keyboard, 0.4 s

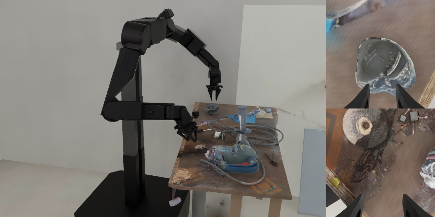R 140 699 1469, 39 91 11, 66 -20 -72, 45. L 340 686 2070, 1 99 -13, -100 0 -6, 29. Base. Camera 792, 0 34 94, 100 0 0

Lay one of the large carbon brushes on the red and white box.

R> d28 f9 w21 k9 q23 j2 L> a4 r7 s1 q4 z5
